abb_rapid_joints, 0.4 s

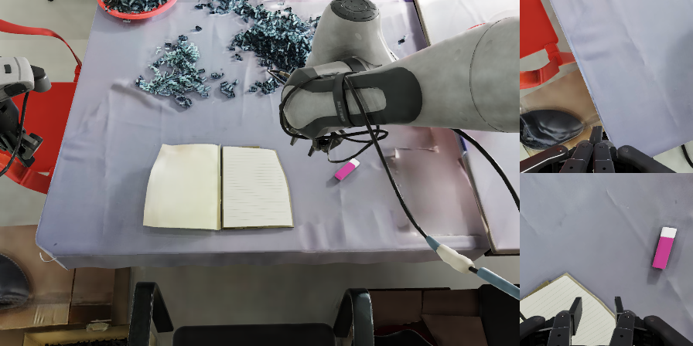R joints 20 35 4 -101 3 141 56, 610 -75 92, 5 11 -99, -54 -83 -12, 40. L joints 10 14 -7 -129 -2 141 28, 533 452 121, -1 -6 -100, -35 -94 6, 1. Camera 19 13 871, 55 0 -83, 2 -100 2
T_ROB_R: MoveAbsJ [20.0,35.5,4.2,-100.6,2.9,141.4,56.5], vmax, fine, tool0;
T_ROB_R: g_MoveTo 39.9;
T_ROB_L: MoveAbsJ [10.2,14.0,-6.6,-128.7,-2.2,141.2,28.5], vmax, fine, tool0;
T_ROB_L: g_MoveTo 0.6;

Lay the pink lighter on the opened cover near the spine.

T_ROB_R: MoveAbsJ [19.2,33.4,0.3,-103.1,2.8,138.0,60.2], vmax, fine, tool0;
T_ROB_L: g_MoveTo 0.0;
